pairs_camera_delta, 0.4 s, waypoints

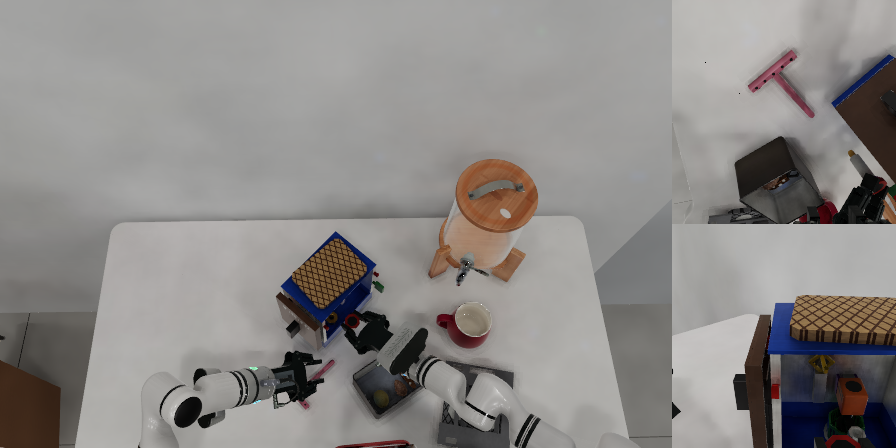R 36 203 1242, -63 -30 71, 67 -67 31, 30. L -39 280 1139, 61 6 79, -13 -98 17, 28. Camera 1328, -1 -44 -90

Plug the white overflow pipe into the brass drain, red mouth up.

R: position x=-38 y=-26 z=+21 rotation rx=+0.4 ry=-0.6 rz=-0.2 grip=-30 | L: position x=+0 y=+0 z=+0 grip=+1
